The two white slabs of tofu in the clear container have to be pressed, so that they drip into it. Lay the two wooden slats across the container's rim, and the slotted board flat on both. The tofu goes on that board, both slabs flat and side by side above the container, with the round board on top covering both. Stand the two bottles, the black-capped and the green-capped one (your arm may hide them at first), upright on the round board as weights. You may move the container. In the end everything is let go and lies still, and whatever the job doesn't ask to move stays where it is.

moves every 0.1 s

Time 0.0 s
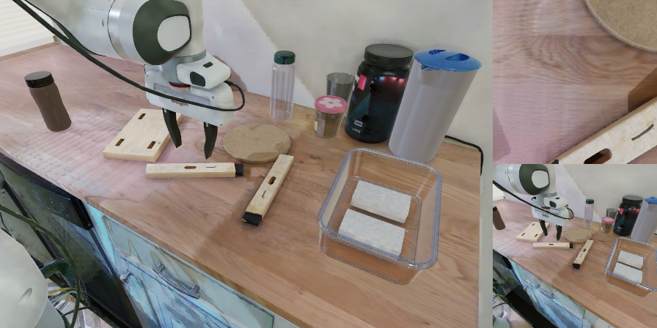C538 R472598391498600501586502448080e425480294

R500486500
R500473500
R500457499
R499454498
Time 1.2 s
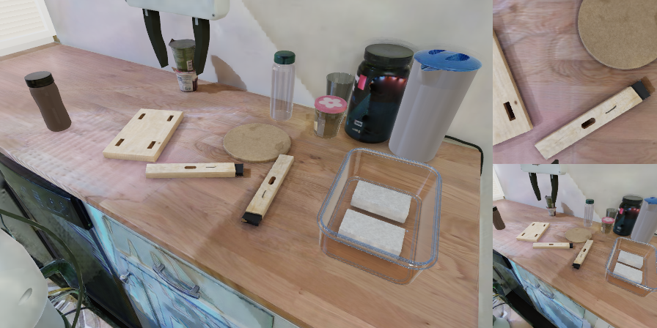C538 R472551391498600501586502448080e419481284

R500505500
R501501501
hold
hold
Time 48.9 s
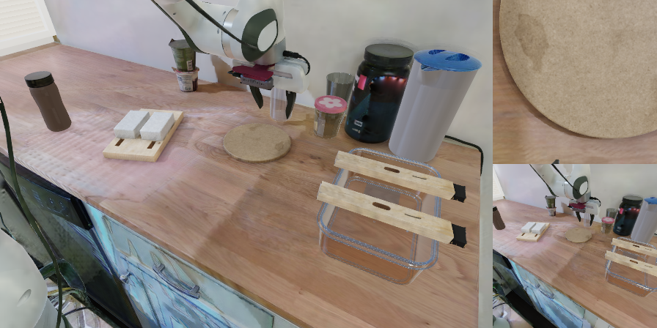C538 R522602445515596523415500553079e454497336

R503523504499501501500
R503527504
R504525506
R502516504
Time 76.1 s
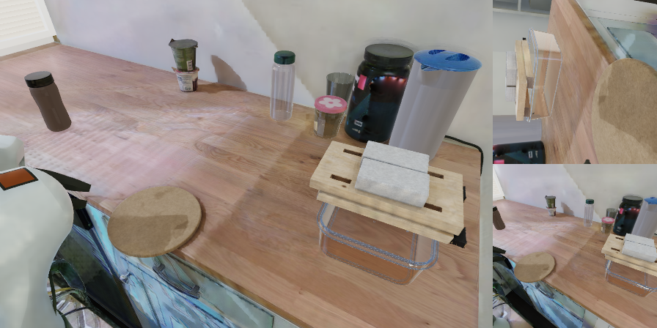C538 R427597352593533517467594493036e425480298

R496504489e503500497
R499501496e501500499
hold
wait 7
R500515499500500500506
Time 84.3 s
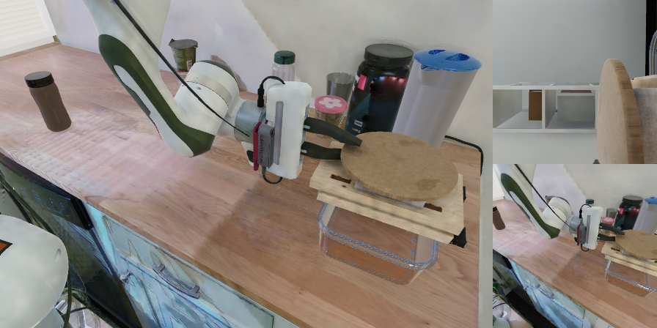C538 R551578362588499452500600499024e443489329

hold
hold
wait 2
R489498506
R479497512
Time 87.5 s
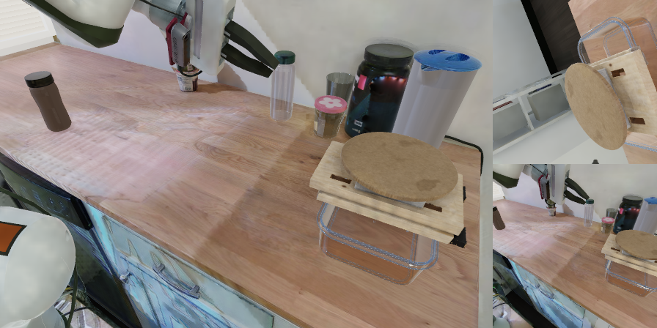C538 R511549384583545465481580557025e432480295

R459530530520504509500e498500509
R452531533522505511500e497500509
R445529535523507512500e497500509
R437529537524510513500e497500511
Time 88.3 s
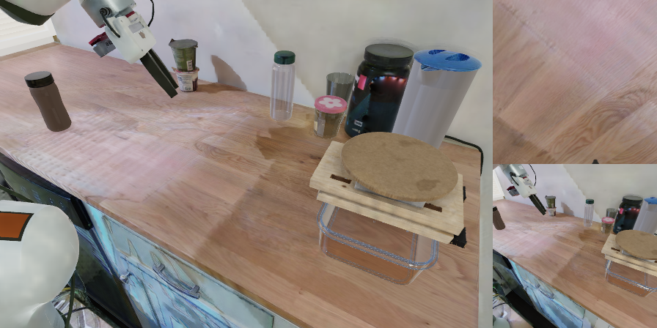C538 R457572414547588495489512599025e430480302

R416512532519519520500e495501510
R416508530517520522500e494501509
R418503527515521522500e494501509
R422499524512521522500e494501508
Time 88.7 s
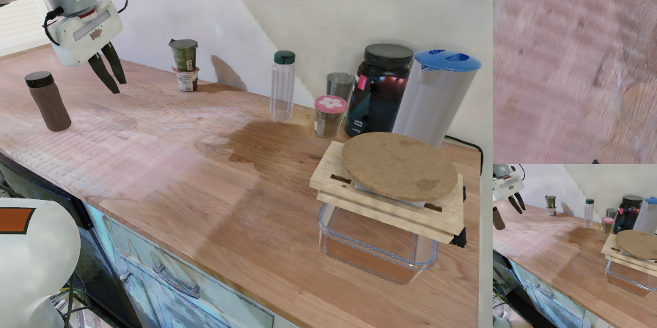C538 R422574426517598509521487597025e428481305

R424496520510521521500e495501508
R430493517508521521500e495501507
R436492514505519519500e495501507
R444491512503517518500e495501507
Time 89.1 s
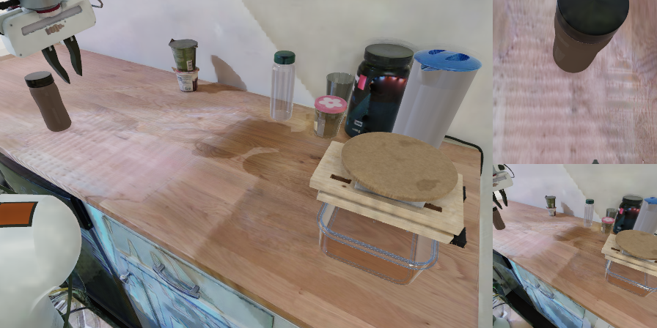C538 R393570433492598519553488584025e426481307

R450491511502515516500e495501507
R459492508501513514500e496501504
R468493505500511511500e497501503
R477495504500508508500e497501503
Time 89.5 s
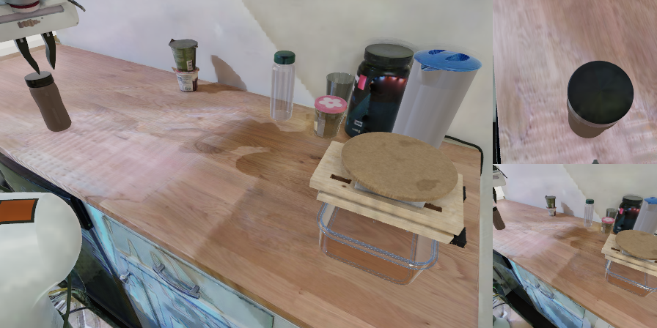C538 R377566436478594524569498572025e424481308

R486498502500504504500e498500502
R494500501e499500502
R498501501
R498501501
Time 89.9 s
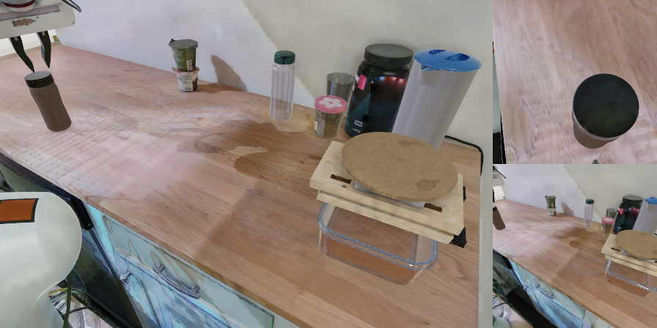C538 R375565436476594525571500570025e424481308

R498501500
R498501500
hold
hold
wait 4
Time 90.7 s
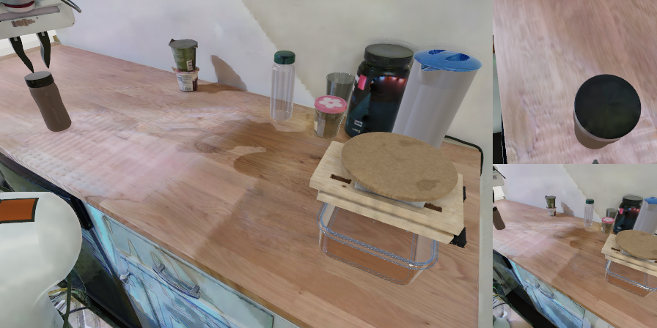C538 R375566436476594524571500570025e423482310

R490507509500500500540
R481513519500500500540
R479515522500500500539
R483516519500500500520
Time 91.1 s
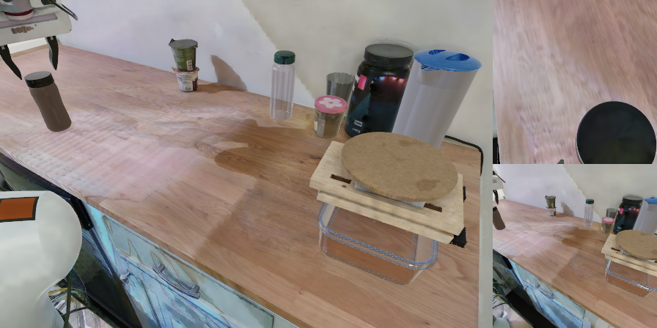C538 R368571443476594524571501571076e420484318

R486516516501500500507
R487519513
R491519510
R496512505
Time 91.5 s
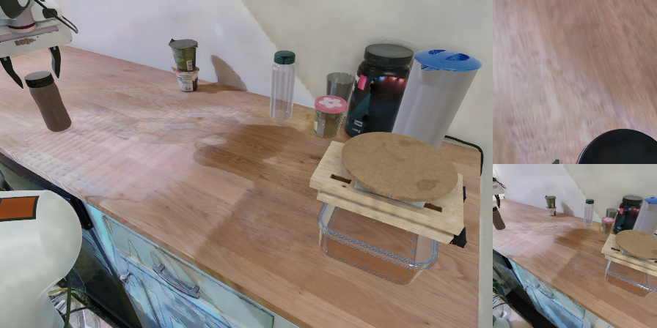C538 R364579448476594524571500571079e417486324

R497508503
R498505502500501500463
R499502502500501500463
R500499501500500500478
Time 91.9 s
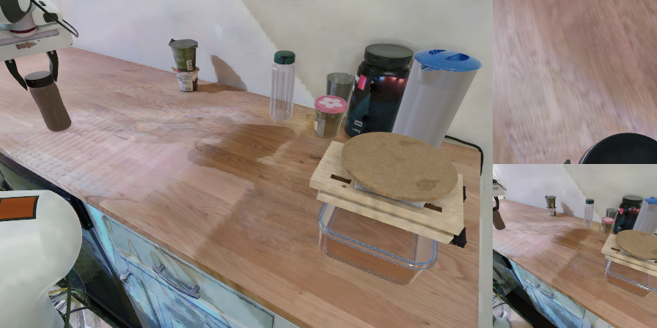C538 R363581448476594524571500570064e417487325

R500499500500500500479
R500499500500500500479
R500499500501500500479
R500492500
R500486500
R501477499
R501473499
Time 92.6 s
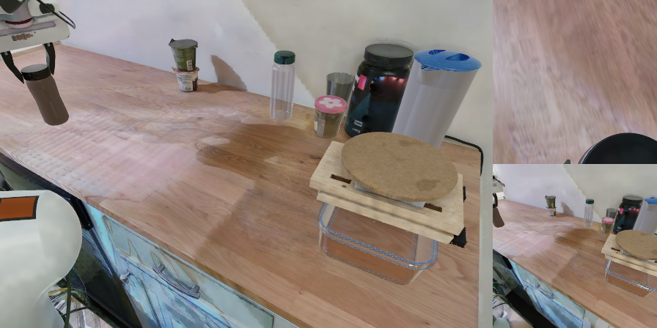C538 R363574448476594525571500570064e417486324

R501483500
R501495499
R501503500
hold
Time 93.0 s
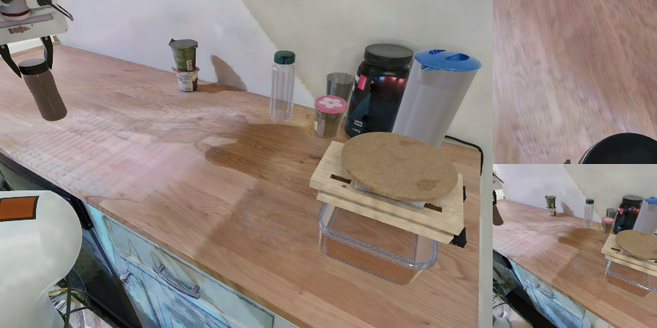C538 R363572448476594524571500570064e418486323

hold
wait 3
R505499502e501500500
R519496506500503500490e504499499
R541493511499506500490e509498498
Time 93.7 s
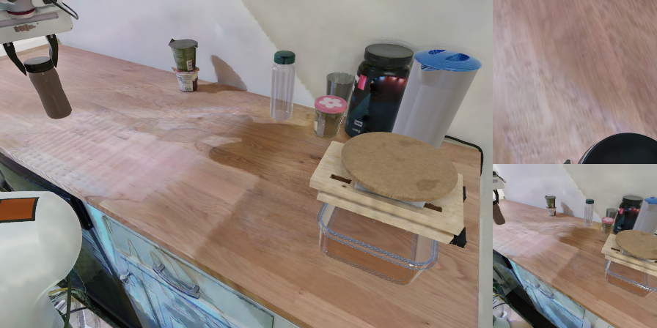C538 R369571450477594526574500568064e419485323

R562489512499509500490e513497495
R578485512499510500490e516496492
R591483509500512500490e517495489
R604482503499515500490e518495487
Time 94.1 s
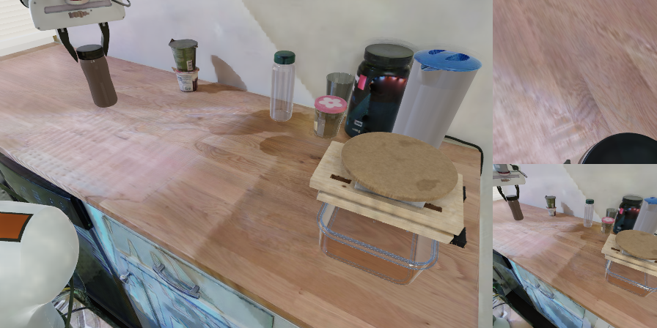C538 R405565456482594529585500552064e426484319

R614481494499516500490e517495484
R619479483499517501490e516495481
R623477472500518501490e513495478
R624477459500519500490e510495476
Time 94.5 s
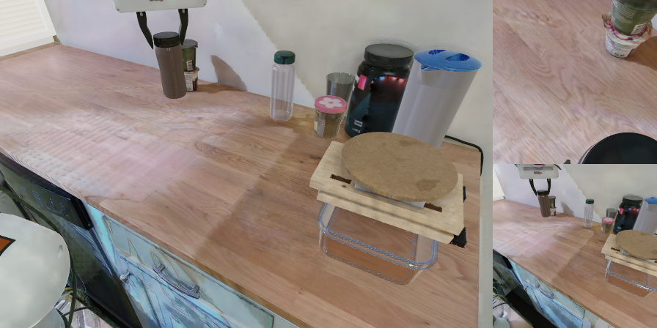C538 R459555447491594533597500526064e432482312

R620477446500519500490e506496476
R613477435500519501490e502496476
R604477426500519501490e498497478
R592477419500519500490e494497480
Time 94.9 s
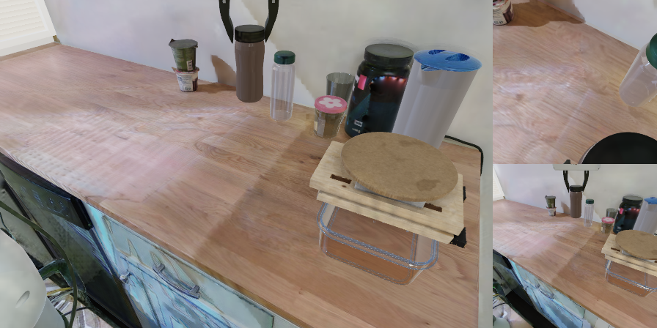C538 R509545418502594534600500495064e433481302

R579478415500518500490e491498482
R565480414500517501490e489498484
R554482416500516501490e488499488
R542483422500514500490e488499490
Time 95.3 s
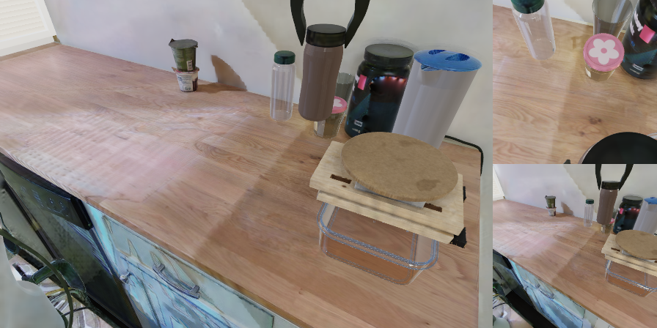C538 R538536380511594532595500468064e429480295

R531485429501512500490e487500492
R521487439501510500490e488500495
R515491451501508500490e490500497
R509493467500506500490e493500499
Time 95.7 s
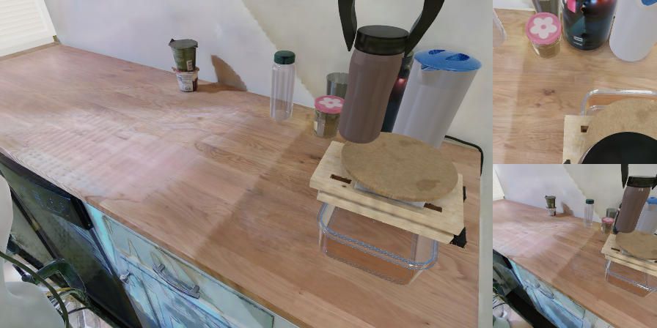C538 R548531355516594531589500454064e425480293

R503497483e496500500
R500499495e498500500
hold
R499499502
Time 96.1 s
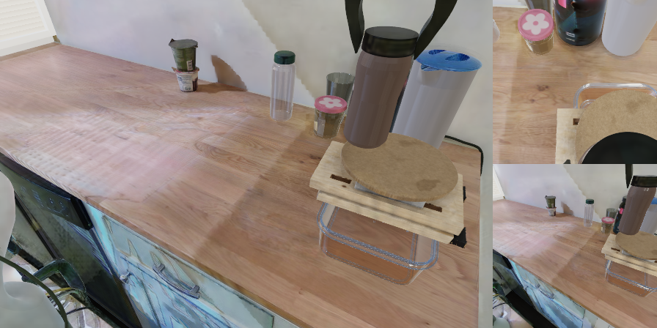C538 R548531352516594530588500453064e424480293

R499499501
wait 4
R512505493
R525510486
R532512485
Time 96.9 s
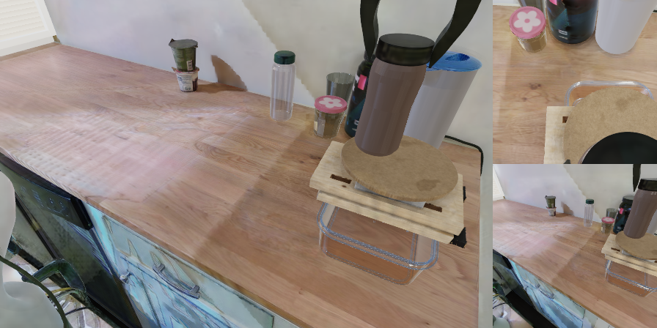C538 R554533348516594530588500453064e428480294

R526515490
R518516493
R511517494
R507517497
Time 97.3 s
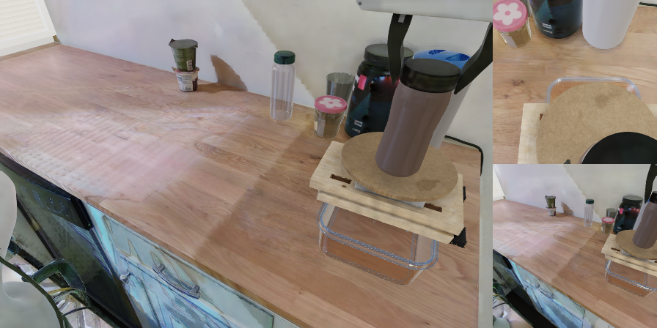C538 R561540345516594530588500453064e434480295

R502512501
R501509501
R501505500500500500517
R501502500500500500517
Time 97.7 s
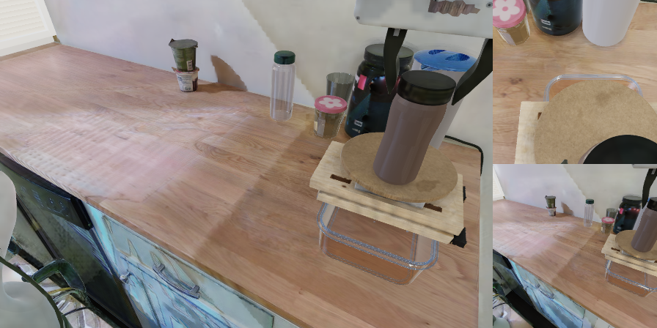C538 R561543345516594530588500453073e434480295

R501501500500500500512
R500503500
R500503500
hold
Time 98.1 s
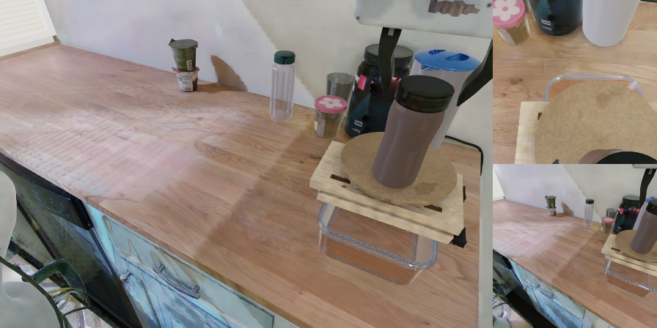C538 R561543345516594530588500453079e434480295

hold
R501491500
R501481501
R498473503
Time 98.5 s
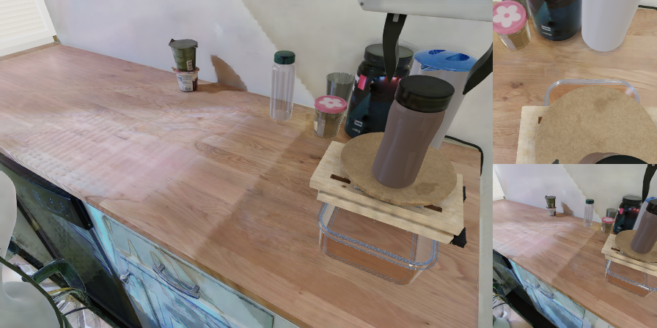C538 R561538346516594531588500453079e434480296

R497472505
R495474510
R494475514
R497487509
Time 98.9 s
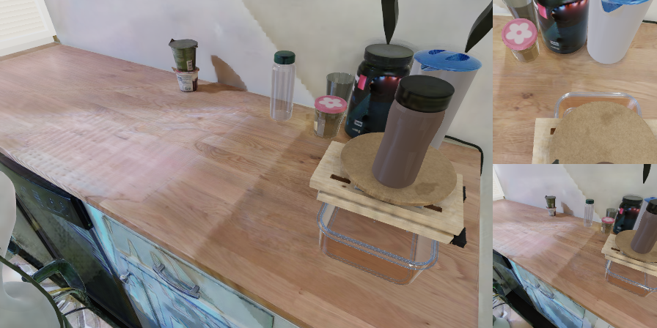C538 R559527350516594531588500453079e434480296

R500497502
R501503497
hold
hold
